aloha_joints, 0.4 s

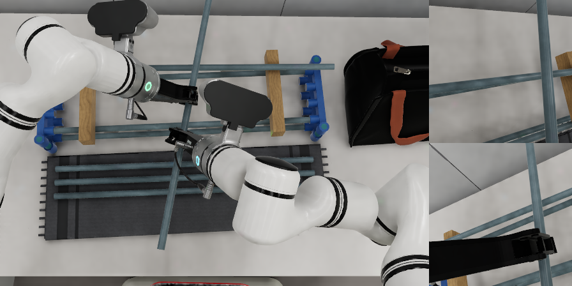R joints 59 110 -115 -111 -145 -98 274, 355 34 218, 44 32 -84, -15 -89 -42, 12. L joints -61 -97 96 72 114 89 -215, 420 26 219, 15 -44 -88, -16 -89 42, 12. Camera 145 -4 981, 25 -2 -97, 0 -100 2
[-1.072, -1.696, 1.682, 1.257, 1.990, 1.555, -3.753, 0.20, 1.032, 1.926, -2.000, -1.934, -2.527, -1.707, 4.775, 0.20]

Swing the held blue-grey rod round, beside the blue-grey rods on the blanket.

[-1.072, -1.696, 1.681, 1.257, 1.991, 1.556, -3.753, 0.00, 1.038, 1.922, -2.005, -1.931, -2.523, -1.703, 4.783, 0.40]
